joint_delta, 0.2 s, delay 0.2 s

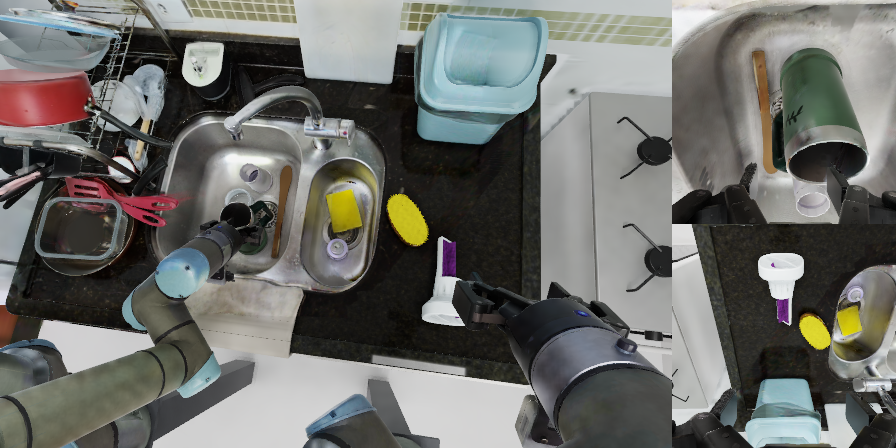R joints 44 -128 111 -95 -72 -40, 364 -368 427, 46 -1 -89, 3 100 0, 87. L joints 42 -68 139 -182 -68 -41, 487 113 14, 51 1 -86, 3 100 3, 60. Camera 303 -196 887, 23 9 -97, 13 -99 -6

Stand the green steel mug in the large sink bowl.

R500500500500500500501 L498452499549501498501
